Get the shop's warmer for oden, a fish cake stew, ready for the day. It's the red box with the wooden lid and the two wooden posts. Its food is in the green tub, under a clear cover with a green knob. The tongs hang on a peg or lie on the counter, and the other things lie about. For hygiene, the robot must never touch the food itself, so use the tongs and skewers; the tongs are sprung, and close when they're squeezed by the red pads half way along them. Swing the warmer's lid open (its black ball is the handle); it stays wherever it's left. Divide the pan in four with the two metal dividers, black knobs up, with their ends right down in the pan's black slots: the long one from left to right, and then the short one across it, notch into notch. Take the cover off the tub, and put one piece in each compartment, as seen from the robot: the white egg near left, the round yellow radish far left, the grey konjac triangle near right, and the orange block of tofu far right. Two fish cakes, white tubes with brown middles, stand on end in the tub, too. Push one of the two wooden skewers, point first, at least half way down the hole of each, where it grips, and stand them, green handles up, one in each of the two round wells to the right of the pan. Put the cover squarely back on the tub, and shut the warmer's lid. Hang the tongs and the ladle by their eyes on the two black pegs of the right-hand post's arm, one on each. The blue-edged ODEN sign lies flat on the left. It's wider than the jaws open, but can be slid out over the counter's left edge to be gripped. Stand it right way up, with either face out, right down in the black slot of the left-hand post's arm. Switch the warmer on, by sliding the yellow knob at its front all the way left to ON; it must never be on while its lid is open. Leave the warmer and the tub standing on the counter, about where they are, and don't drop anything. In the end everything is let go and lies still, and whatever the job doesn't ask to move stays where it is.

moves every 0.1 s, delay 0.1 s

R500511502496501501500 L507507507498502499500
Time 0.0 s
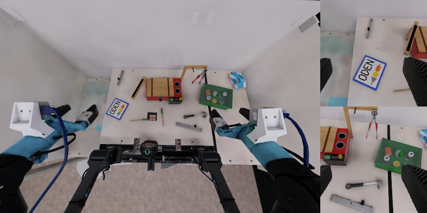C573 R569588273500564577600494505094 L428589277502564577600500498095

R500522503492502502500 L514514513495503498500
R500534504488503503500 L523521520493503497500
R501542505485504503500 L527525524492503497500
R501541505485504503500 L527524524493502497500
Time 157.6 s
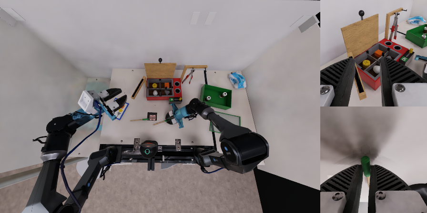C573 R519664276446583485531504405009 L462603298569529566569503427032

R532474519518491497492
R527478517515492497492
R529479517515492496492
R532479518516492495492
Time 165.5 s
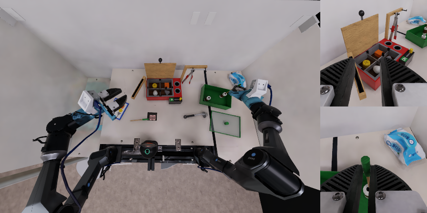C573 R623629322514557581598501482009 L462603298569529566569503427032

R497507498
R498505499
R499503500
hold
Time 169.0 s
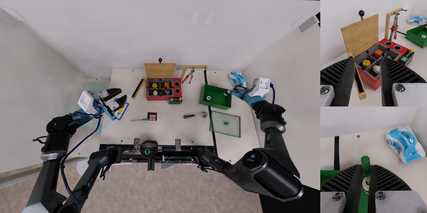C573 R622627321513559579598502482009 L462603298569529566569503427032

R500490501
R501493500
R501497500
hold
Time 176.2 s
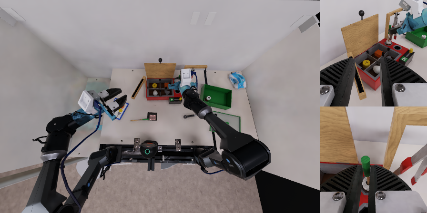C573 R534635339492557582600501509009 L462603298569529566569503427032

R502505500
R502502500
R503502500
R503502500
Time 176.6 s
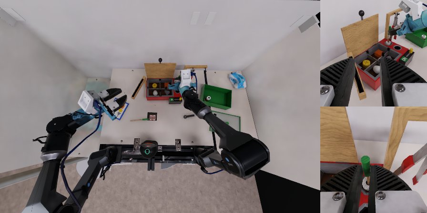C573 R534635339492557582600501509009 L462603298569529566569503427032

R502502500
R502502500
R501502500
R501501500
hold
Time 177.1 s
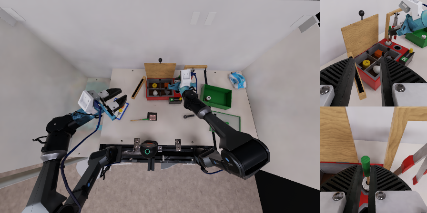C573 R534635339492557582600501509009 L462603298569529566569503427032

R500501500499500500520
R500501499499500500520
R500501500500500500516
R500498500
R500497500
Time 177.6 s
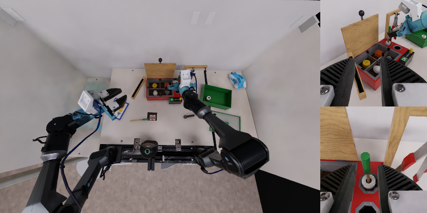C573 R534637339492558581600501509028 L462603298569529566569503427032

R500497500
R500498500
R501491491
R501485482
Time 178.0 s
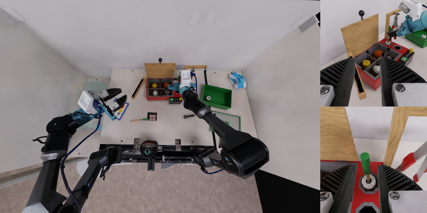C573 R535636339492558581600501509028 L462603298569529566569503427032

R501484479500501502500
R501487480499504503500
R497496480495508507500
R494503478492512511500
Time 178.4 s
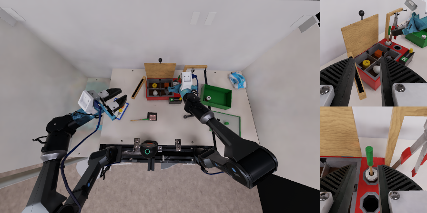C573 R533632332492558581600504507028 L462603298569529566569503427032

R490508475489514514500
R487509474488514516500
R484509474486514517500
R482508474486514518500
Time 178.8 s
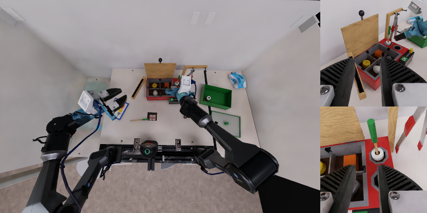C573 R530637324494568573598519490028 L462603298569529566569503427032

R480507475486513518500
R480507474486513518500
R479507475485513518500
R478507475484513518500
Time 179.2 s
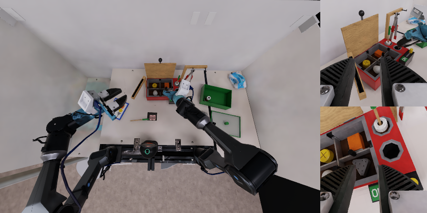C573 R524641316491578563590533472028 L462603298569529566569503427032

R478507475484512518500
R477508475484512517500
R477509475483511516500
R476509475483511516500
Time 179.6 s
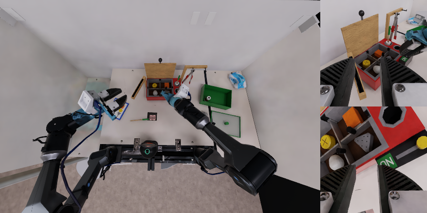C573 R518644308483585550578543454028 L462603298569529566569503427032

R476511475482511516500
R475511475482511516500
R475511476482512516500
R475510477482512516500
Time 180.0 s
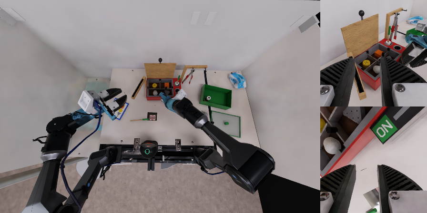C573 R511648301474589537564545437028 L462603298569529566569503427032

R475510477481512515500
R475510477480512515500
R475511476480512514500
R475510477480512514500
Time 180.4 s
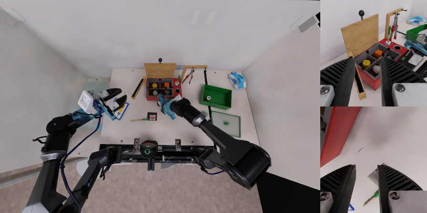C573 R503651294463590523548540422028 L462603298569529566569503427032

R475510477480512514500
R476511476479512514500
R476511476479512513500
R477509478480511512500
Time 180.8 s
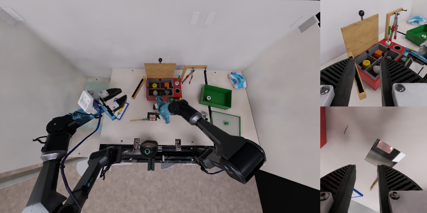C573 R495654287452587511531529409028 L462603298569529566569503427032

R483506484485508509500
R485505485487507508500
R486505487488507507500
R486506488488507507500
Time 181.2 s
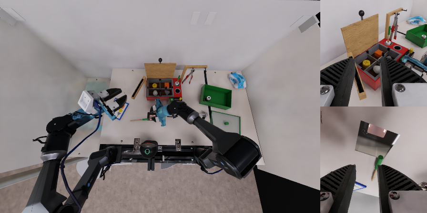C573 R490656283445583504520518404028 L462603298569529566569503427032

R488505490490505506500
R490504492491505505500
R491504493491505504500
R491504493491505504500
